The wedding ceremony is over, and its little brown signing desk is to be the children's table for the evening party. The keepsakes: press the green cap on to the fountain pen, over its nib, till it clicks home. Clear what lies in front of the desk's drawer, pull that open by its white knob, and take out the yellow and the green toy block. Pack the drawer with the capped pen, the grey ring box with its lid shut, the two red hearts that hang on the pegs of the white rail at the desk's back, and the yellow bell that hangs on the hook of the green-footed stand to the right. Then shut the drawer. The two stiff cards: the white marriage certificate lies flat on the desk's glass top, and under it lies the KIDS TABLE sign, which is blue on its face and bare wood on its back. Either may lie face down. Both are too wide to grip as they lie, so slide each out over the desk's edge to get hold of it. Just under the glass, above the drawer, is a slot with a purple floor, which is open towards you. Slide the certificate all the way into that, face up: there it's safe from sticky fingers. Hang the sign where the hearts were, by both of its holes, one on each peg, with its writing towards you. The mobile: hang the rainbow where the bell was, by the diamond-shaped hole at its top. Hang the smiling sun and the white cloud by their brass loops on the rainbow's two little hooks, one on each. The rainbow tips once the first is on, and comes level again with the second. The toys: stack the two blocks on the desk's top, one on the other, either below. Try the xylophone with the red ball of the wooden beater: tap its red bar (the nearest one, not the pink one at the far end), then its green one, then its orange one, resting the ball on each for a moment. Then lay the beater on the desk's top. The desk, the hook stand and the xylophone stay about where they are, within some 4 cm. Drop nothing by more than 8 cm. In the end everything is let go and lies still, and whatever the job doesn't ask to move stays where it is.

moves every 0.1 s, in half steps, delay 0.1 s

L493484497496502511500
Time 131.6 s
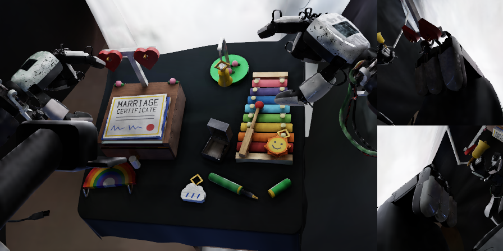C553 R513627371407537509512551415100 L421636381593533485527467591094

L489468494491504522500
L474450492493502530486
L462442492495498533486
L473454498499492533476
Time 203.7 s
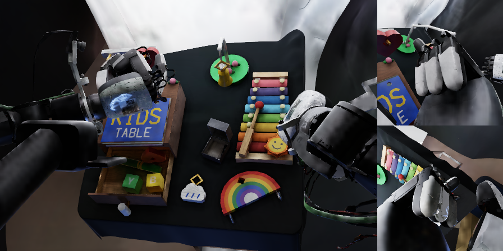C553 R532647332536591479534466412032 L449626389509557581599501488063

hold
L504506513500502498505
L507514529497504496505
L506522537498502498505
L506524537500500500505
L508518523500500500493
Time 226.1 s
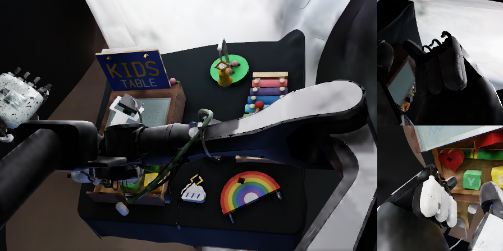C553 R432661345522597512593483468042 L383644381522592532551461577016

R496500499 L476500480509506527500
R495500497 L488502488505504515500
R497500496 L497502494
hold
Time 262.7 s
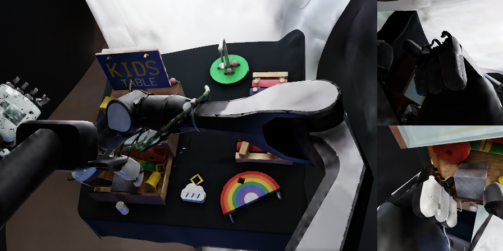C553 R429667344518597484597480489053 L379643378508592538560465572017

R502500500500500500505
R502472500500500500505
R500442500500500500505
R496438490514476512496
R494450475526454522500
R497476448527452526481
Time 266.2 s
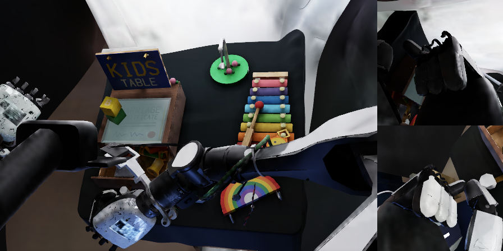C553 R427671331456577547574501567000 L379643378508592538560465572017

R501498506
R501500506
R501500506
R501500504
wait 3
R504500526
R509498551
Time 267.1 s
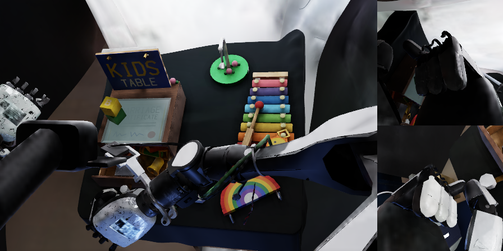C553 R427671332457576548574501567000 L379643378508592538560465572017

R510500569
R510500571
R507500556
R505500540
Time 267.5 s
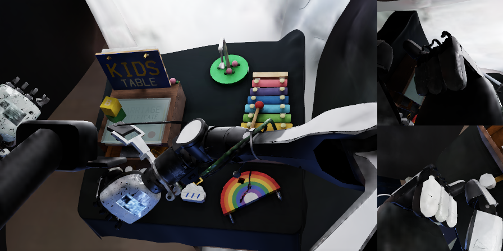C553 R429671344457576548575500566000 L379643378508592538560465572017

R503500528
R502500522
R500502512
R499502504
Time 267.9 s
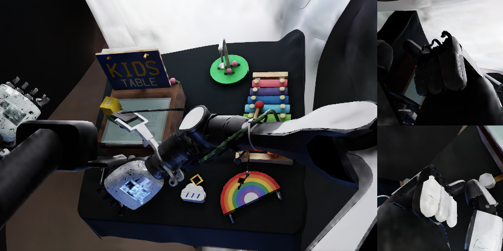C553 R430671349457576548574500567000 L379643378508592538560465572017

R499502504
R499500504
R499500504
R499500504
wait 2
R506476487
R513450471
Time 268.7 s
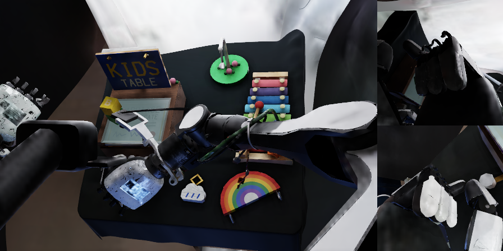C553 R430671349457577547575500567000 L379643378508592538560465572017

R545448480485522509514
R575464488466540518508
R598482492461554519526
R605488487460558517525
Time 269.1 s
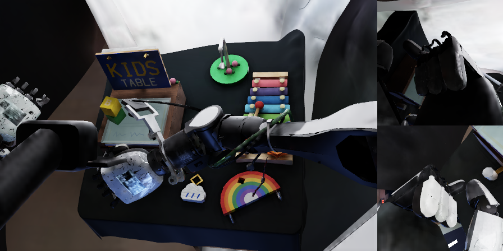C553 R436661348459578547585515550005 L379643378508592538560465572017

R603488483461562511537
R591486473461560509530
R583488476461560507538
R580490481458560505530
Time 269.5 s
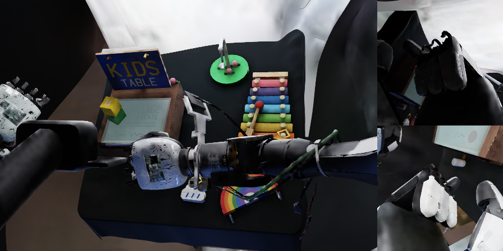C553 R453659348471586542595530504035 L379643378508592538560465572017

R577494489458560505537
R576494495458558505528
R578498493459558507525
R580500491461560509517
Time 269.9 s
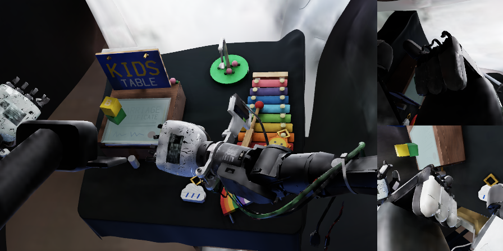C553 R469660347484596525586526457066 L379643378508592538560465572017

R578506483461562511512
R577512475461564511508
R570520472467560508507
R564524473470554505506
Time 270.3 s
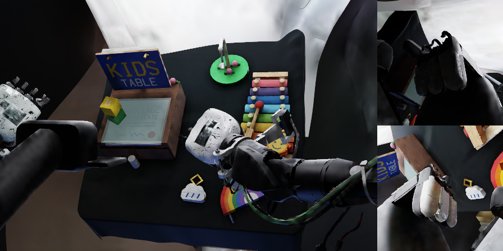C553 R484663344486599505560513421075 L379643378508592538560465572017

R549522478478540502505
R537518482486530500505
R521508490494518499505
R511502494498508498500
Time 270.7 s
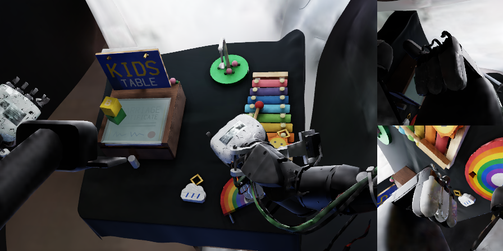C553 R492668340484599494539500408076 L379643378508592538560465572017

R504496499
R502496500
R504498499
R504498499
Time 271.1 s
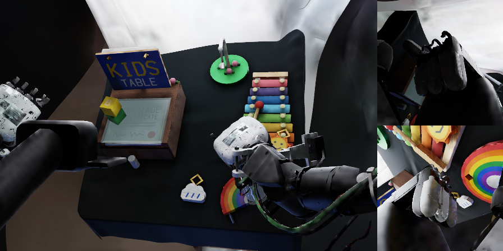C553 R493668339485599493537499407077 L379643378508592538560465572017

hold
hold
hold
hold
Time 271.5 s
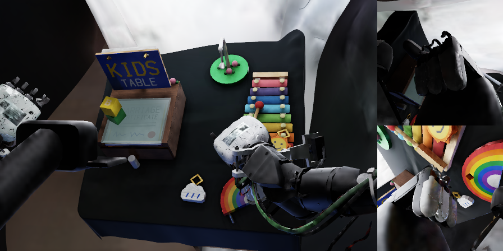C553 R493668340485599493537499407077 L379643378508592538560465572017

hold
R500504498
R501510496
R501516494
R501518494
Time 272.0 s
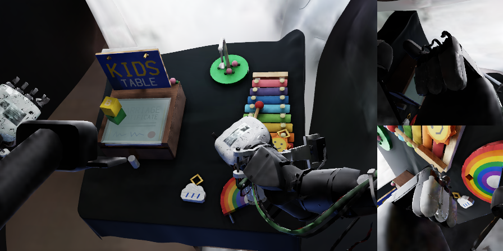C553 R494668339484599494536500407077 L379643378508592538560465572017

R499516492
R499516492502500500500
R499518496
R499520496
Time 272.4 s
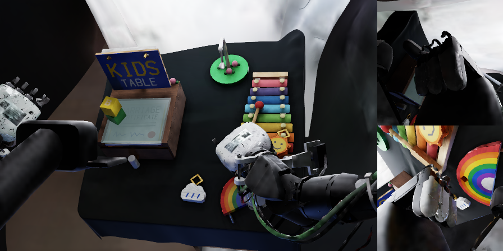C553 R493671338484599495536501407077 L379643378508592538560465572017

R498520498
R498516500
R498516500
R498518500
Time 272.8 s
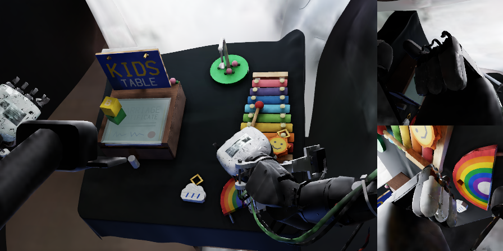C553 R493674338484599495536501407077 L379643378508592538560465572017

R500520500
R498518500
R500500500
R500500500500500500500
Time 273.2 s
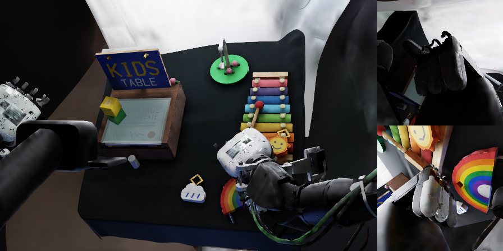C553 R493675338484599496536502407078 L379643378508592538560465572017

hold
hold
R500502500500500500490
R500502500500500500490
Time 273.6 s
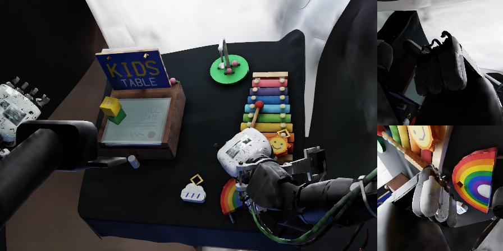C553 R493675338484599496536502407078 L379643378508592538560465572017

R500502498500500500460
R500502500500500500460
R500502502500500500460
R500500502500500500460
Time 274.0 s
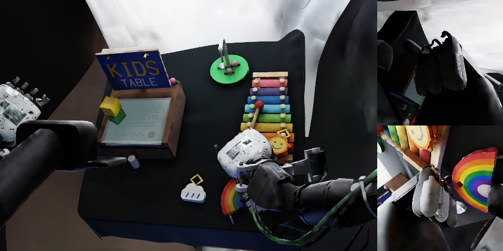C553 R493675337484599495536501407065 L379643378508592538560465572017

R500500502500500500460
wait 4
R500468502
R500438502502500500490
R500404526525506504490
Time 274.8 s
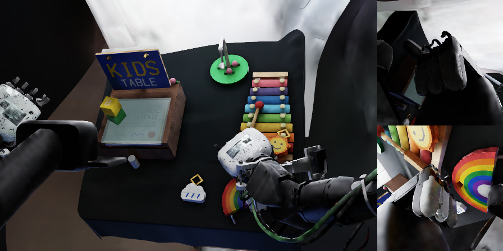C553 R494673337485599494536500407065 L379643378508592538560465572017

R498386549548512506490
R499380567561514504490
R496382574566514507490
R494380564570514509490
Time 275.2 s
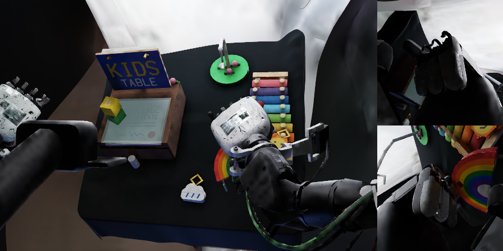C553 R494652348484595527529531410065 L379643378508592538560465572017

R499378553572514508490
R492408552562510510490
R492440560554508509490
R491478558534504507490
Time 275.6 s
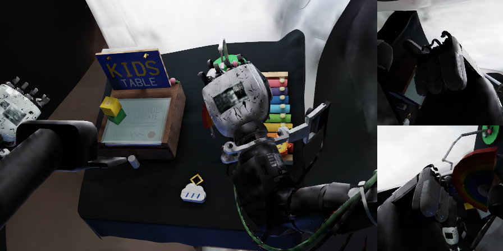C553 R493629360483570569520571433065 L379643378508592538560465572017

R492502548515502506490
R490506524505500503490
R491502508
R494498501
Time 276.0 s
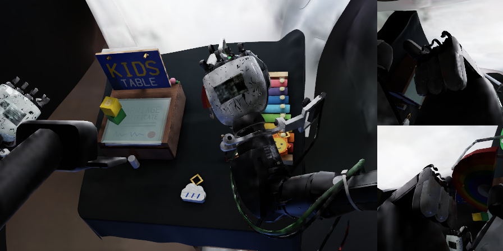C553 R494630368484563576518578439065 L379643378508592538560465572017

R496496499
R498496498
R498496500
R498496500
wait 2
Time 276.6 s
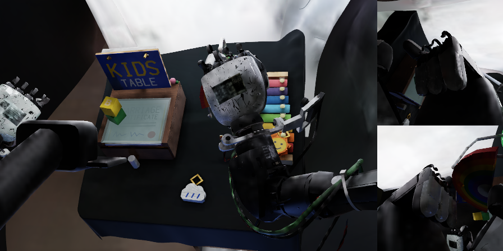C553 R493629368483563576518578440065 L379643378508592538560465572017

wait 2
R499496504502498500490
R495490507504496499490
R497492505
hold
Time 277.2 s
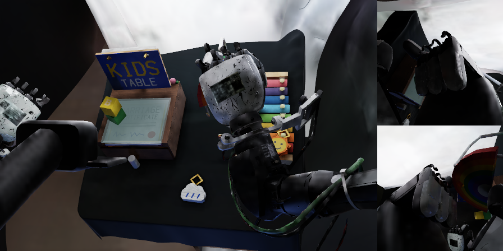C553 R492628368482561577518579441065 L379643378508592538560465572017

hold
hold
R509504505498498500490
R517504507496496501490
R519502507
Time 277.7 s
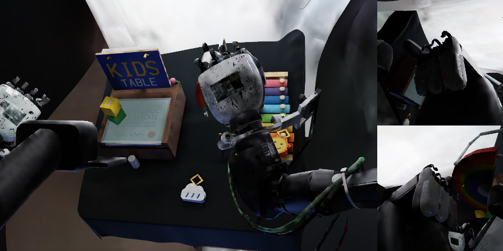C553 R491628369479562576519579441065 L379643378508592538560465572017

R517500503
R508500501
hold
hold
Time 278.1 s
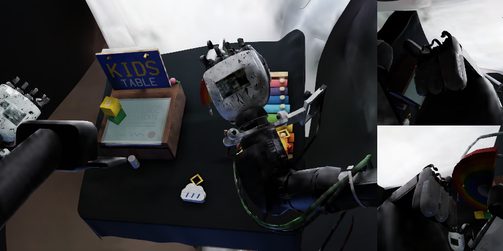C553 R493628369479562576519578441065 L379643378508592538560465572017

R503504508
R505508515498500498490
R503512520
R502512524
R500512524
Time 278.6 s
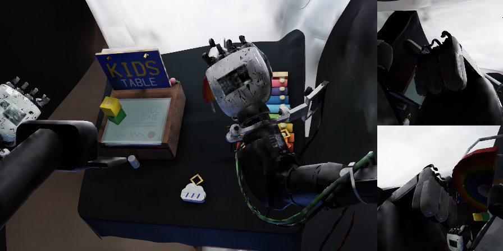C553 R494629372480563575520578440065 L379643378508592538560465572017

R498510525
R498506514
R499504506
hold
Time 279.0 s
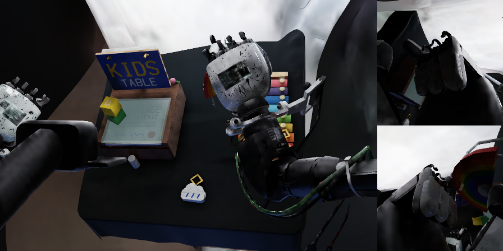C553 R494631375480563575520578440065 L379643378508592538560465572017

hold
hold
R498506500504502501490
R496508503511504504490
R494506503515504506490
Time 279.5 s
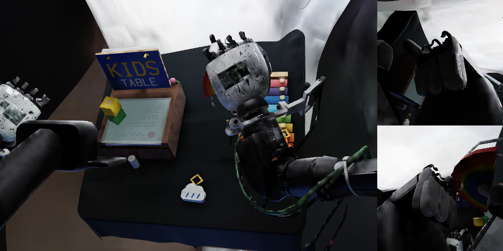C553 R494631376480561577519579442065 L379643378508592538560465572017

R492508501515502506490
R494508499509500505521
R494506499502500502521
R496504499498500500517
